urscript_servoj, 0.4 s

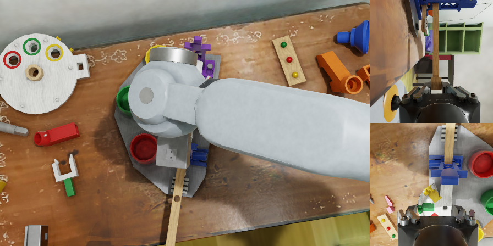R joints 30 79 -89 84 -11 7 -68, 526 -23 71, 24 -17 -96, 14 98 -14, 75. L joints 60 -29 30 -95 -103 30 49, 248 42 59, 12 -99 -1, 1 0 100, 22. Camera 308 -7 864, 23 2 -97, 0 -100 -2
servoj([0.5294, 1.3764, -1.5477, 1.4649, -0.1947, 0.1197, -1.1806]) # right
rq_move(66) # right
servoj([1.0467, -0.5065, 0.5162, -1.6535, -1.7950, 0.5308, 0.8627]) # left
rq_move(200) # left

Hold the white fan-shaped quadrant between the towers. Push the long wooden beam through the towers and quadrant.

rq_move(167) # right
servoj([0.9531, -0.5148, 0.5901, -1.6287, -1.8350, 0.5310, 0.8551]) # left
rq_move(255) # left
